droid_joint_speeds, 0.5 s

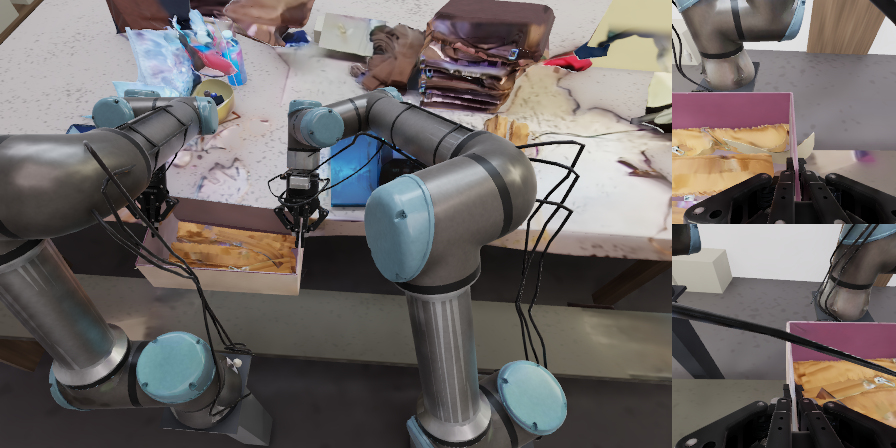R joints 120 -58 82 -75 -70 21, 327 136 333, -69 0 -73, -1 100 1, 6. L joints 96 -76 106 -80 -86 3, 323 492 338, -66 0 -75, -2 100 1, 6. Camera -155 22 1158, 55 3 -84, 8 -100 1

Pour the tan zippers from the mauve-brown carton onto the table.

[-0.04, 0.26, -0.67, 0.42, -0.03, -0.03, 1.00, 0.03, 0.22, -0.54, 0.32, 0.02, 0.02, 1.00]
